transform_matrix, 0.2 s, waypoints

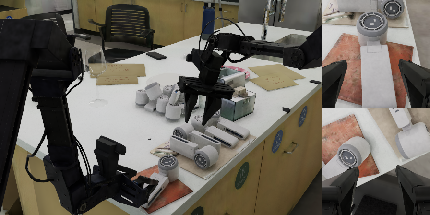R 525 -79 155, 3 26 -96, 15 -95 -26, 45. L 404 70 67, 68 -68 -27, -71 -71 1, 63. Camera -285 107 577, 90 -10 -42, -11 -99 0
right matrix: 0.988 0.154 0.032 0.525 0.140 -0.954 0.264 -0.079 0.071 -0.256 -0.964 0.155; gripper: 0.045
left matrix: 0.193 -0.706 0.681 0.404 -0.185 -0.708 -0.682 0.070 0.964 0.005 -0.268 0.067; gripper: 0.063

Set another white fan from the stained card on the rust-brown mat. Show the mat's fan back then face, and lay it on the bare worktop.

right matrix: 0.827 0.545 0.138 0.550 0.524 -0.836 0.161 -0.097 0.204 -0.061 -0.977 0.172; gripper: 0.046
left matrix: 0.185 -0.704 0.685 0.405 -0.185 -0.710 -0.680 0.070 0.965 -0.001 -0.262 0.072
